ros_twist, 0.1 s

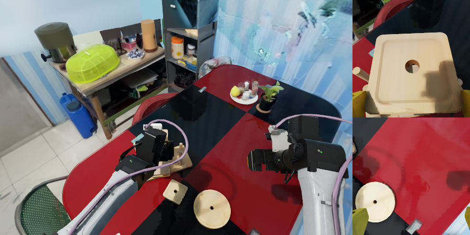R 273 -275 299, 46 2 -89, -1 -100 -2, 94. L 378 112 251, 80 2 -59, 1 -100 -2, 85. Camera -49 4 852, 69 4 -72, 2 -100 -3

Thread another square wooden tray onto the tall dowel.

right_twist: {linear: {x: 0.000, y: 0.000, z: 0.000}, angular: {x: 0.00, y: 0.00, z: 0.00}}
right_gripper: {position: 0.094}
left_twist: {linear: {x: 0.019, y: 0.015, z: -0.010}, angular: {x: -0.04, y: -0.10, z: 0.06}}
left_gripper: {position: 0.044}
